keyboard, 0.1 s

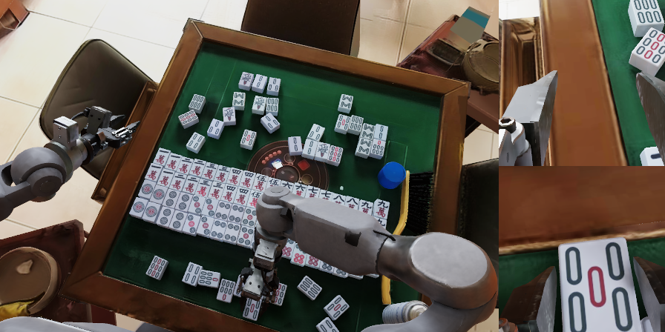R 6 995 39, -18 74 -65, -96 0 27, 44. L -313 861 500, 35 57 74, 91 0 -42, 44. Camera 992, 0 92 39, 100 0 0

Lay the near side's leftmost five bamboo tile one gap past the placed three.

R> r1 x22
